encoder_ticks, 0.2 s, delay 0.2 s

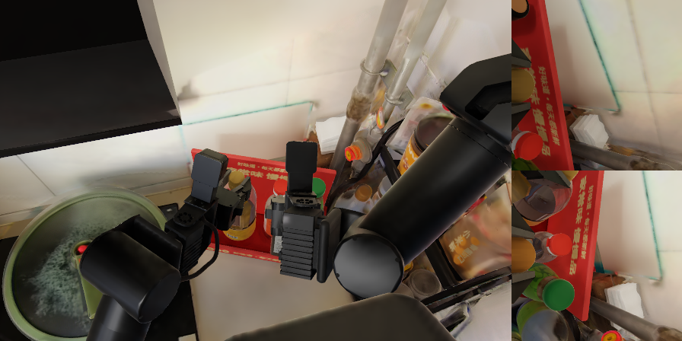R joints 62 -159 -41 -142 -154 -54 -68, 407 -97 295, 61 -18 -77, -28 -96 1, 33. L joints -18 17 -27 -127 36 69 12, 487 -6 281, 70 -53 -49, -60 -80 0, 35. Camera 117 47 924, 51 -13 -85, -23 -97 1
2752,234,1580,436,292,1429,1271,33,1845,2239,1741,607,2456,2838,2182,35

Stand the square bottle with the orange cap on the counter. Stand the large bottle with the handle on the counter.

2748,235,1578,436,295,1425,1272,16,1841,2238,1742,603,2458,2834,2183,16
